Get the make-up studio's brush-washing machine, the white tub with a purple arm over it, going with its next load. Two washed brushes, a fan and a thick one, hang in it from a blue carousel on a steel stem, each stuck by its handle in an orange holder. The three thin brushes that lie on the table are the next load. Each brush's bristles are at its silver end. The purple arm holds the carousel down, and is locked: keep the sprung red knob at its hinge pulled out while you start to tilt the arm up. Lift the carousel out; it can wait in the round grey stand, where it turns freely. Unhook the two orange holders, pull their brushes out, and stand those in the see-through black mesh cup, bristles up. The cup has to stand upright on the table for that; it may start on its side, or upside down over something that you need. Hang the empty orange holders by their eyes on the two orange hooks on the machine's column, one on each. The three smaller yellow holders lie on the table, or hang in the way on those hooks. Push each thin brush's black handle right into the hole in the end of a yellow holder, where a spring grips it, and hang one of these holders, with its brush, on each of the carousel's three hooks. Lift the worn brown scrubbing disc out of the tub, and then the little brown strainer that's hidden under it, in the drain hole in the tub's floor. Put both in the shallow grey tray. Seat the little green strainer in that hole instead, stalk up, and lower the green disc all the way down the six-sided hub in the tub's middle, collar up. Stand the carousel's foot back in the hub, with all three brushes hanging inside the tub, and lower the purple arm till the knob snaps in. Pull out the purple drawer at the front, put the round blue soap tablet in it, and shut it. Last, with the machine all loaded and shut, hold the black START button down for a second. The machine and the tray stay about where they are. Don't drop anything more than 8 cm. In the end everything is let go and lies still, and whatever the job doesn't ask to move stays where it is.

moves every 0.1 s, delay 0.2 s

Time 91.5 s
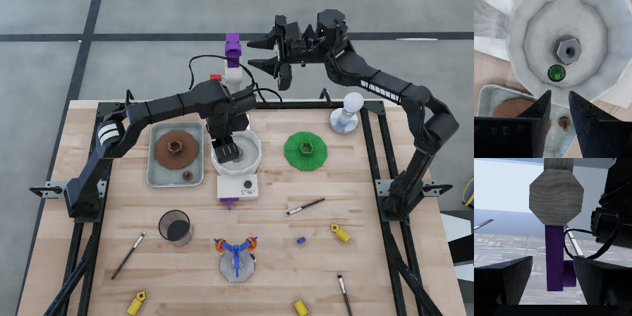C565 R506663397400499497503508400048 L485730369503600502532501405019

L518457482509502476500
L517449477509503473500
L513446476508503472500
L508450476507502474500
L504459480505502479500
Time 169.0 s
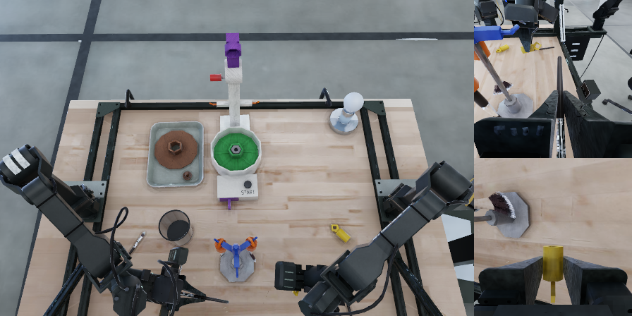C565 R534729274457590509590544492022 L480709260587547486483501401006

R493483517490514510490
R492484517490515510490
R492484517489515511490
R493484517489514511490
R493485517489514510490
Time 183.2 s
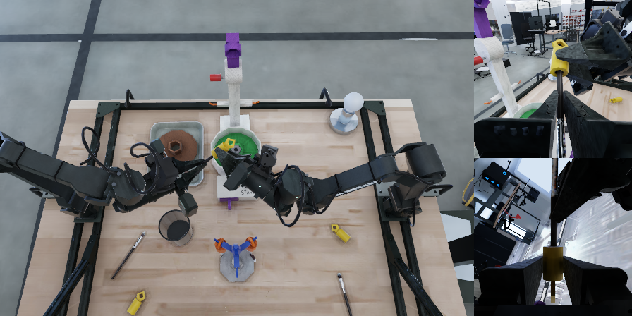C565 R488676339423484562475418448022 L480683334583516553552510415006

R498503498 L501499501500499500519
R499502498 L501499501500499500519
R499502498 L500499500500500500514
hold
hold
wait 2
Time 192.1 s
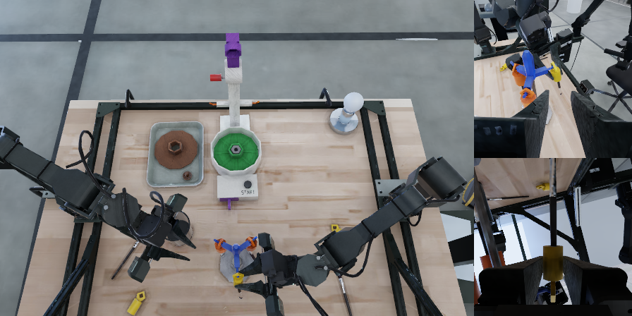C565 R498707269405527487506476403022 L475687281581546463458501409024

R500503506510500500490
R500502504508501500490
R499502504507501501490
R499502505509500501490
R499503505510500500490
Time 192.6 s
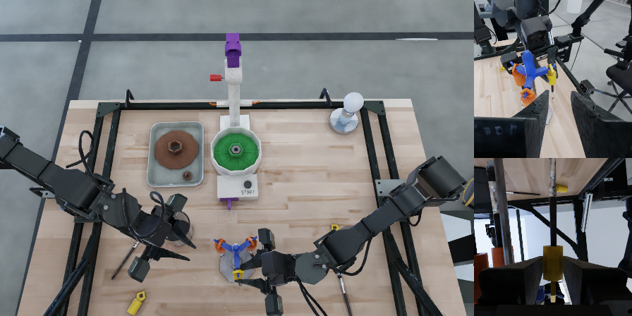C565 R498709272404528492506491401022 L475687281581546463458501409024

R500502503506500500490
hold
hold
hold
hold
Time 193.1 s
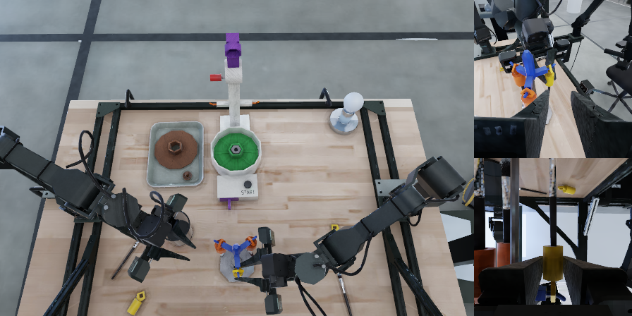C565 R498709273404528494507501400022 L475687281581546463458501409024

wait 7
R500500500500500500517
R500500500500500500517
R500500500500500500515
hold
hold
hold
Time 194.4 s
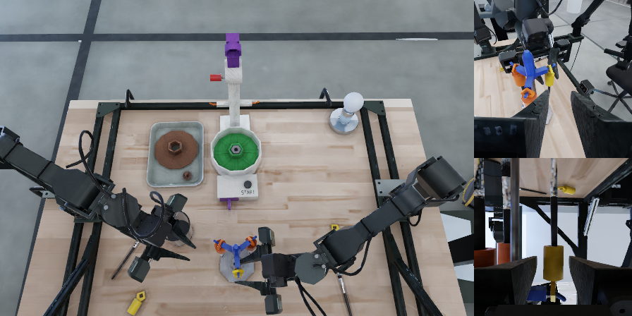C565 R498709273404528494507501400037 L475687281581546463458501409024

hold
R510497501
R518494501
R519493502
R511496502
R512488501
R516478502
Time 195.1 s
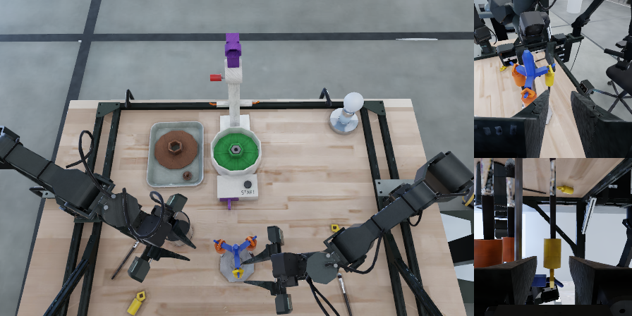C565 R504707274404528494507501400037 L475687281581546463458501409024

R512483501
R503495500
hold
hold
hold
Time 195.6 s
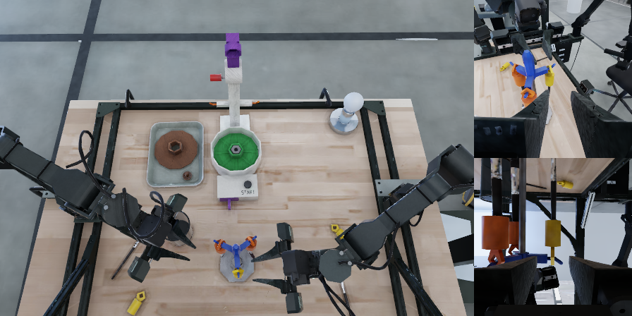C565 R508701274404528494507501400037 L475687281581546463458501409024

hold
L497503506500499500500
L488507523500495500500
L478514540500491501500
L472520547500489501500
L473521542500490500500
L481516528500493500500
L491508512
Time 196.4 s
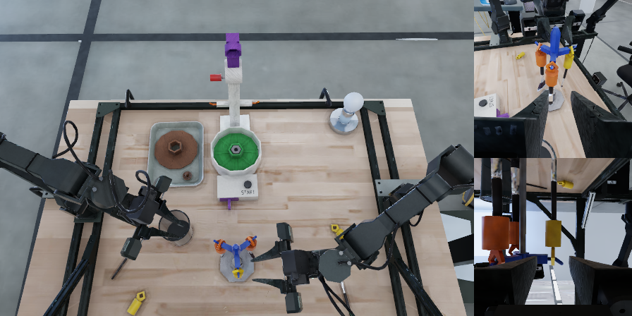C565 R508701274404528494507501400037 L466692296584547473469500405024

L498501502
hold
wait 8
R505497501504495496500
R509496503508490492500
R511492504509486491500
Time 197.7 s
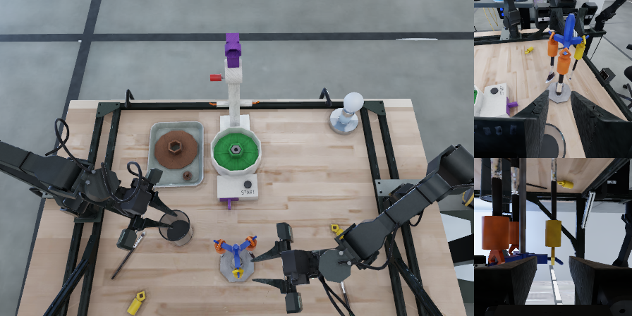C565 R508701274404529494507502400037 L462695301585547477473500404024

R512493506509486490500
R512495510508486489500
R512497515507486488500
R512500522506486488500
R512502526505486487500
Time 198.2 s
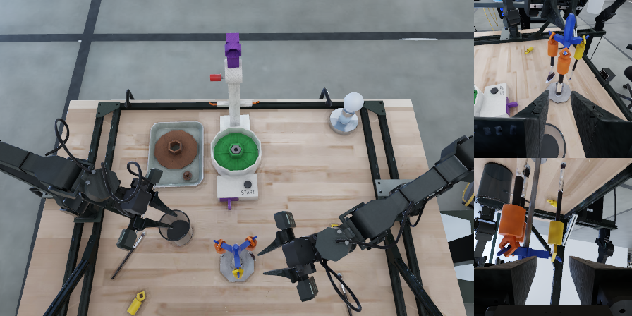C565 R514698278415547478530511405037 L462695301585547477473500404024

R506507527502488488500
R501507522500490490500
R498507517499492492500
R499504509499494495500
R495503505499496497500
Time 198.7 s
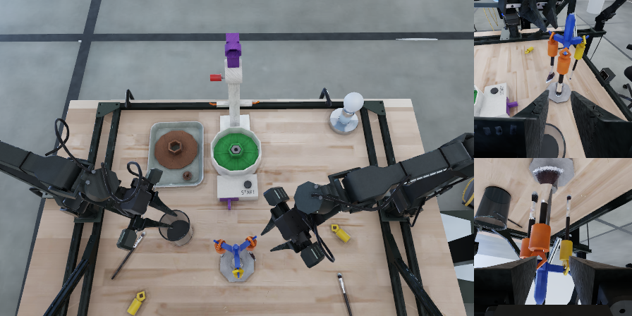C565 R517700290432564465550506414037 L462695301585547477473500404024

R493505502499497498500
R492505502499498498500
R494504502
R494502502500498499500
R496503501
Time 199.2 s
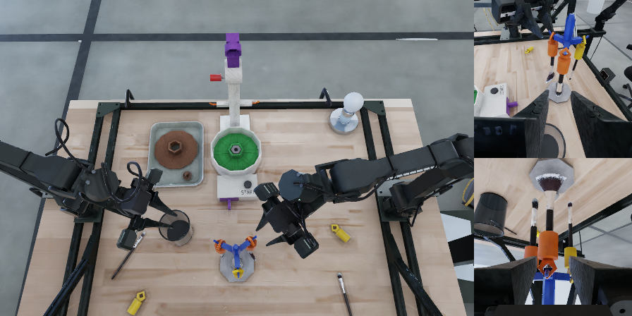C565 R514702293437566460555502417037 L462695301585547477473500404024

R496503501500498499500
R497503501
R496502500499499499500
R497502500
hold
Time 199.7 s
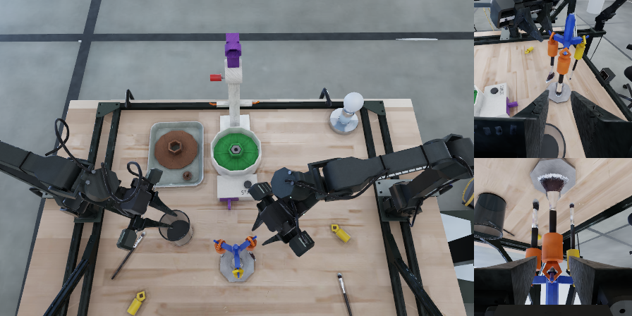C565 R512704293439567458557501418037 L462695301585547477473500404024

hold
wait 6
R497505497500500500508
R493508495500500501508
R492509494500500502505
R494507495
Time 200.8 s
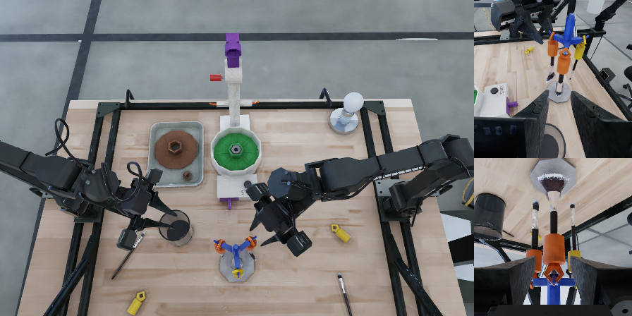C565 R511705293440567457558500418042 L462695301585547477473500404024

R495505497
R496505497
R496504497
R497503498
R497503498
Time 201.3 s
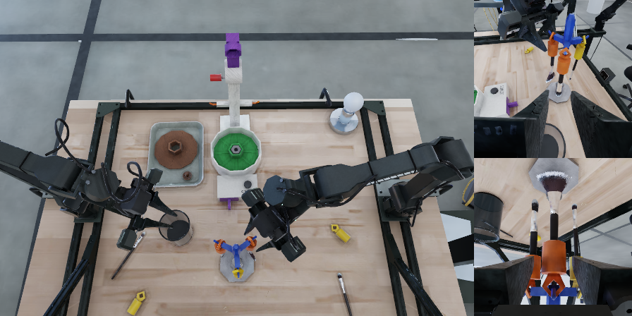C565 R508708291439566457558501418045 L462695301585547477473500404024

R497503498
R497502498
hold
hold
hold
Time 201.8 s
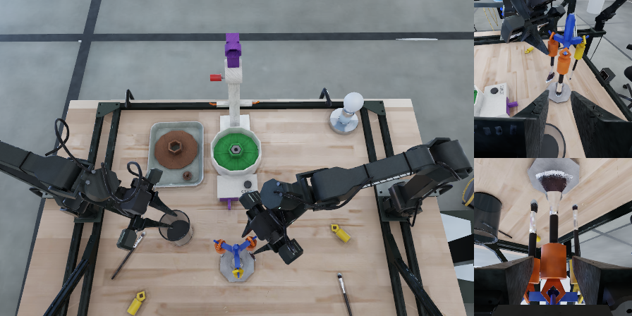C565 R506710290439566457558501418045 L462695301585547477473500404024

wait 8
R500500501500500500460
R500501501500500500460
R501500500500500500468
R501500499500500500473
R500500500500500500473
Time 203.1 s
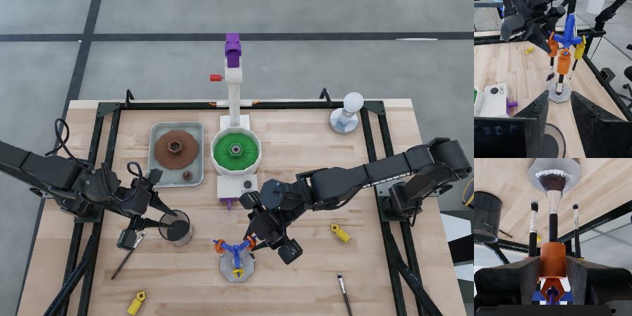C565 R506710290438566457558501418028 L462695301585547477473500404024

R500501500500500500473
R504498502504501494490
R507496503507501488490
R510495506510501484490
R511497507511501483490
R514493510510500486490
R516492510507500490490
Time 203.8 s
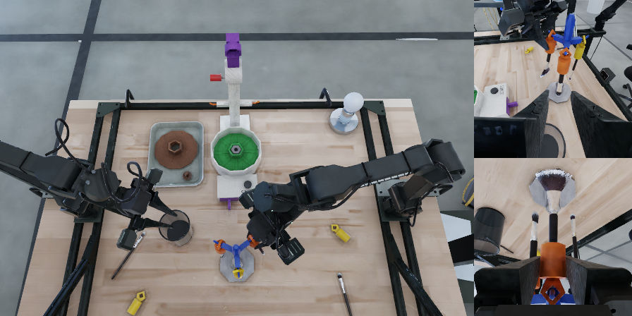C565 R509708292450579466557500417028 L462695301585547477473500404024

R513493509504500493490
R511485507502500497490
R511475507
R507482504
R502493501
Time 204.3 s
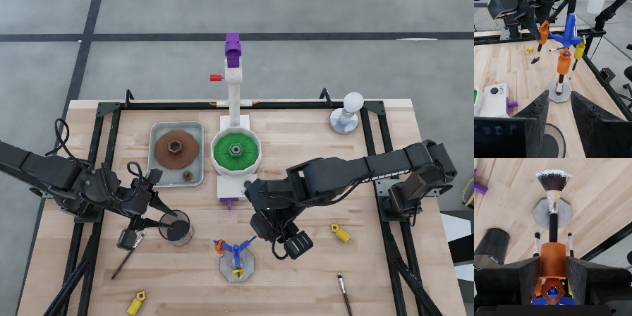C565 R515703296462589474556500417028 L462695301585547477473500404024

hold
hold
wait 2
R500500503498502498490
R499501510493507496490
R499501519487513492490
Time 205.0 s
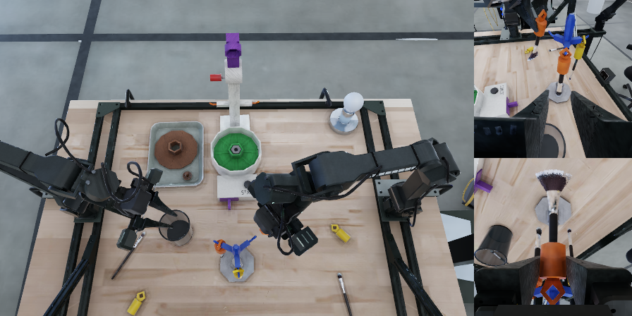C565 R516699297461588474556500417028 L462695301585547477473500404024

R498500527480520489490
R498496535474526486490
R499493542469531484490
R500489547465533484490
R501485550463534484490
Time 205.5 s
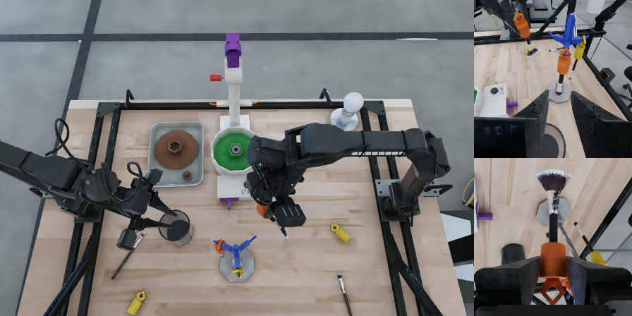C565 R515699310465584459524466409028 L462695301585547477473500404024

R503480553461534485490
R505477554461533486490
R507475553462530489490
R508476550466526492490
R509478543471521494490
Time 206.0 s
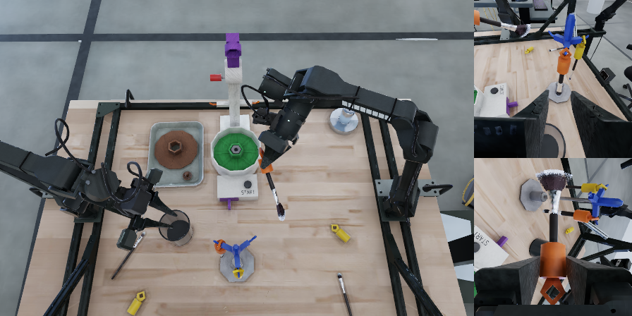C565 R516690336451559436463419454028 L462695301585547477473500404024

R508482532478515496490
R505489519486509498490
R502496507494503499490
hold
hold
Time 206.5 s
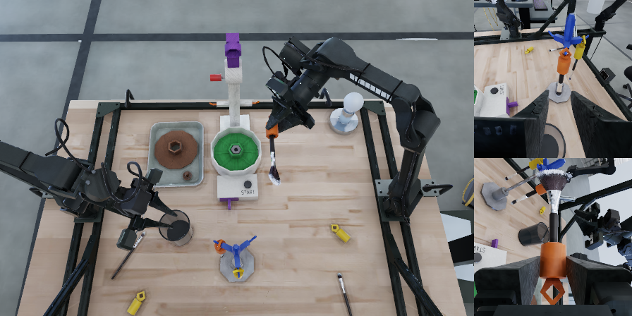C565 R520681353435538434449414500028 L462695301585547477473500404024

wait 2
L501500501502500500500
L506495504505500499500
L513491507510499498500
L520487510515498497500
L526485514520497497500
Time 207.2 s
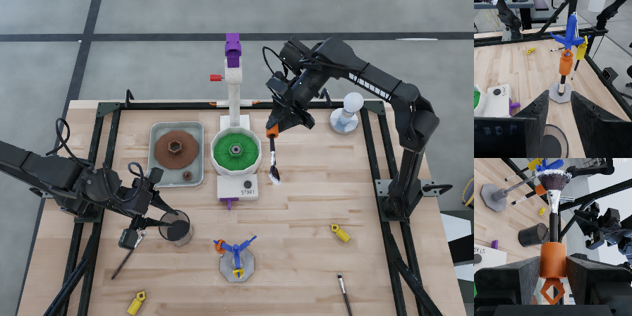C565 R520681353436538433449414501028 L464694302585547479474505404024

L531482517524496498500
L535482520528496499500
L538481522530496500500
L540482523532496502500
L542483524534496504500
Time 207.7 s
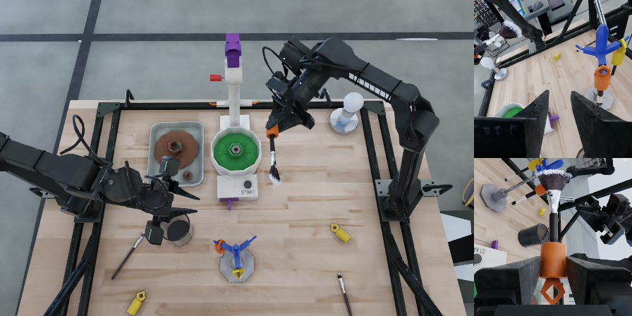C565 R520681353436538433449414501028 L478686310587549502479542412024

L541486525535496506500
L540488525535496508500
L538490524534495510500
L536493523532495511500
L532496522530495512500
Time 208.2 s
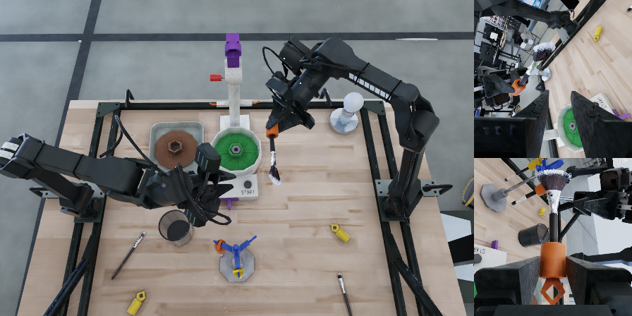C565 R520681353436538433449414501028 L499679323581546536476583449024

L528497520527496513500
L524498518524496513500
L520501515521496512500
L515501512517496509500
L511501508512498507500
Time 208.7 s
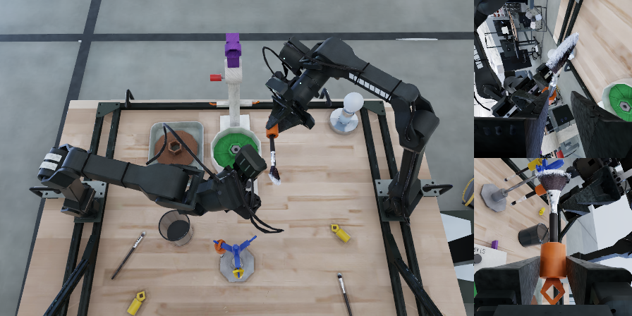C565 R520681353436538433449414501028 L513677333568539562458590489024

L506500505506499504500
L503500502503499502500
hold
hold
hold
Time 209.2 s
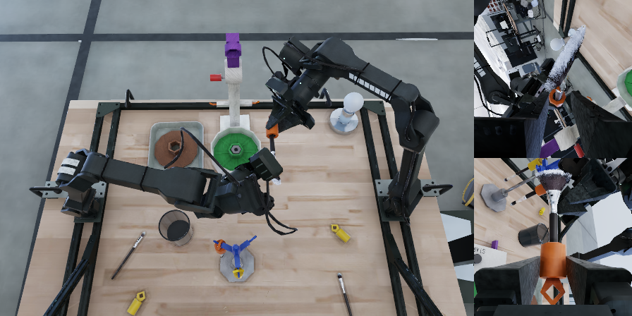C565 R520681353436538433449414501028 L517678336563535570450587501024

hold
L501501502500500500509
L503502504500501500509
L503504505499500500505
L503502504
L503502503
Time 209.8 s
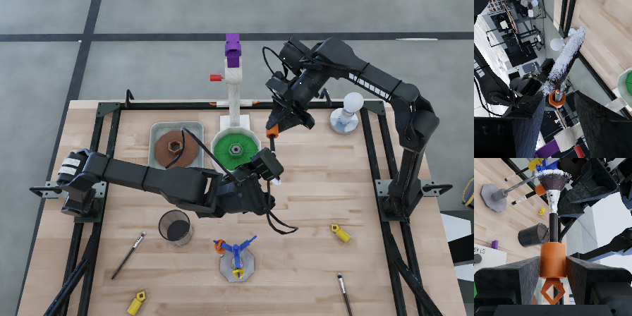C565 R520681353436538433449414501028 L518679337563535570450587501032

L503502503
L502501502
L502501503
L503502504
L503502503
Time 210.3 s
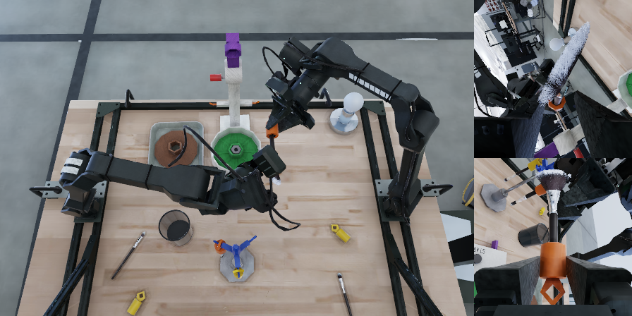C565 R520681353436538433449414501028 L519679338562535570451587500032

L503501503
L503501503
L504502504
L504501503
L502501501
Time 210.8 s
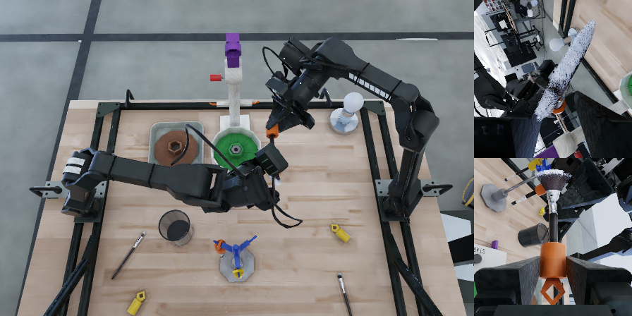C565 R520681353436538433449414501028 L521680340562536570451587500032

hold
hold
hold
hold
L500499501500501499468
L500500501500501500468
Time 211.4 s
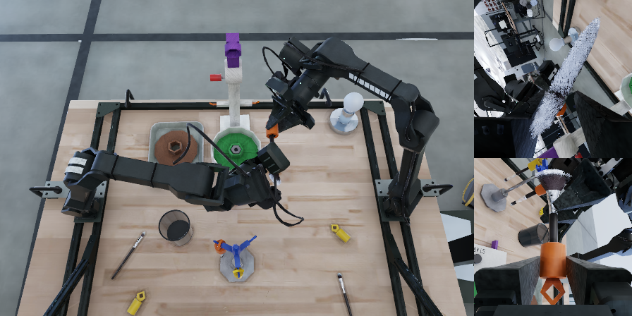C565 R520681353436538433449414501028 L521681340562536570450587500032

L500500500500500500481
L500500499500500500491
L500500500500500500491
L500500501500500500491
L500499496
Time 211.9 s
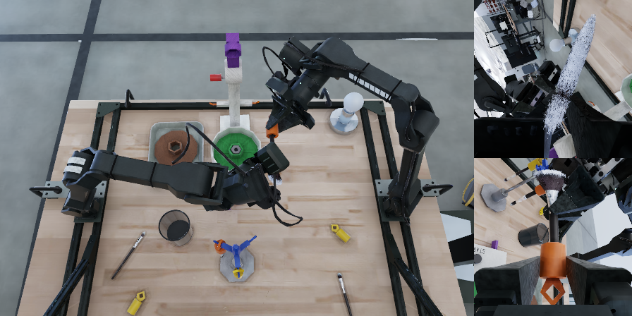C565 R520681353436538433449414501028 L521681340563536569451587500010

L500500492
L500500490
L500500491
L500500492
L500500493
L500500494
L500500495
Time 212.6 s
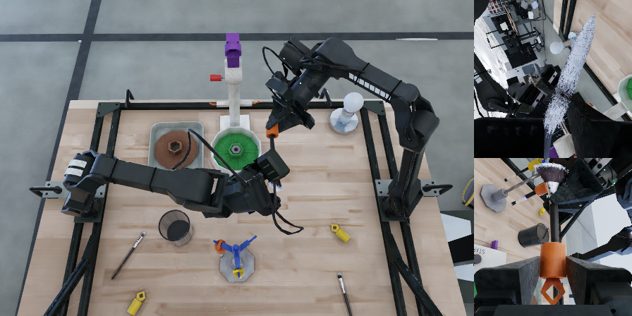C565 R520681353436538433449414501028 L521681336563535569451587501010

L500500496
L500501495
L500501495
L500500495
L500500495
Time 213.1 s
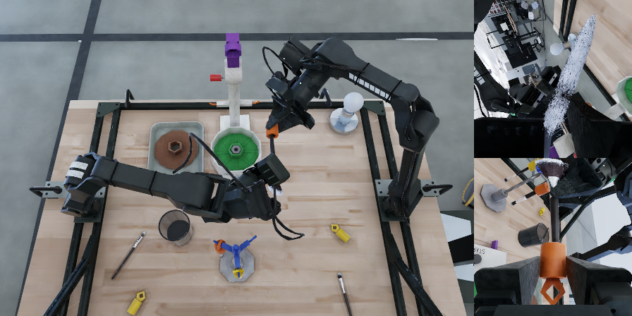C565 R520681353436538433449414501028 L521681334563535569451587501010

L500500496
L501501495
L500500495
L500501495
L500500495
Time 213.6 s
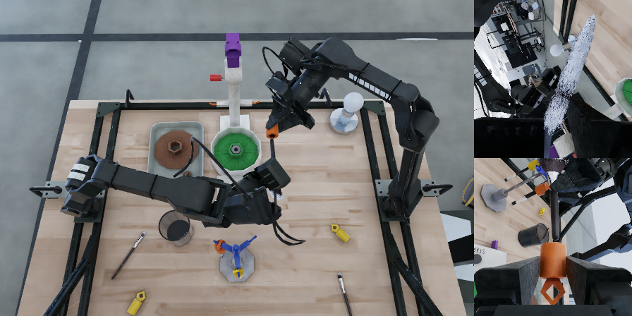C565 R520681353436538433449414501028 L521681331563535569451587501010

L500500498
hold
hold
hold
hold
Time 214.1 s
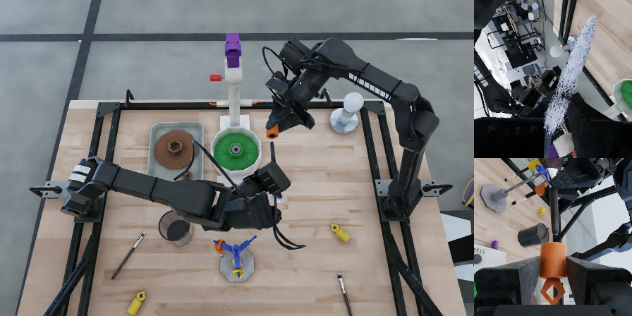C565 R520681353436538433449414501028 L521681330563535569451587501010

hold
R500501502502500501490
R500505506507499502490
R501511512513499504490
R502515518519498506490
R503519523524497506490
R504521528529495507490
R505523532531494506490
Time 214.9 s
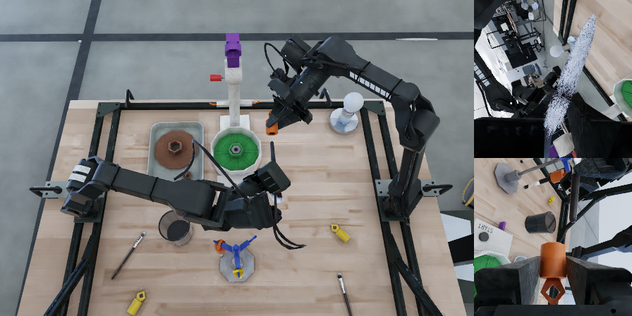C565 R520686359435546440454413482028 L521681330563535569451587501010

R507523535532493505490
R508522536532492504490
R510521536531492502490
R510518534529492501490
R510515531525492499490
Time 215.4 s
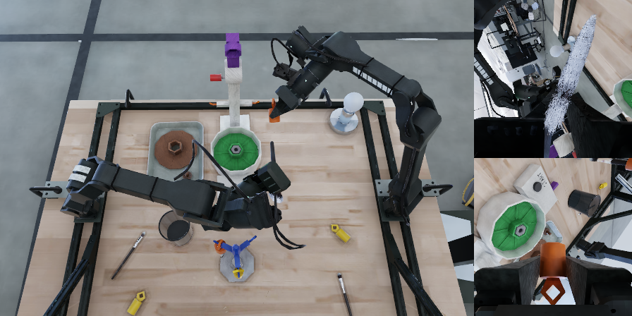C565 R524697375436567462468432434028 L521681330563535569451587501010

R510511526521493499490
R508508520516495499490
R505505512509497499490
R501501505504499500490
hold
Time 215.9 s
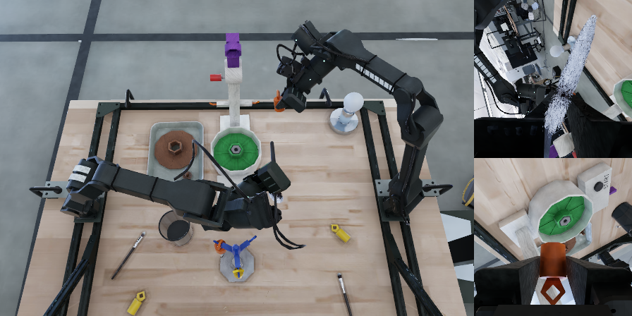C565 R529704387440578481477461411028 L521681330563535569451587501010

hold
hold
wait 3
R498505503503497499490
R493519512512492497490
R486534522521485494490
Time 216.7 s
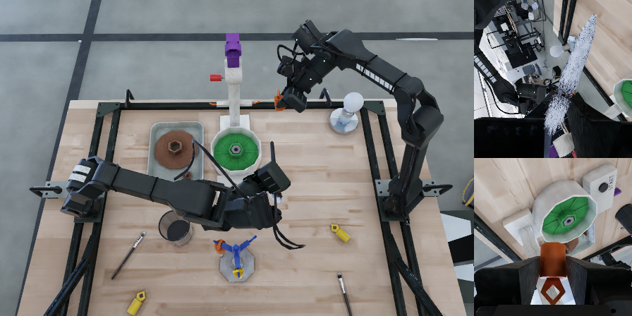C565 R529704388440578482478463410028 L521681330563535569451587501010

R483541527525481492490
R485539525523482492490
R490526516517487495490
R495512507507495498490
R498502502
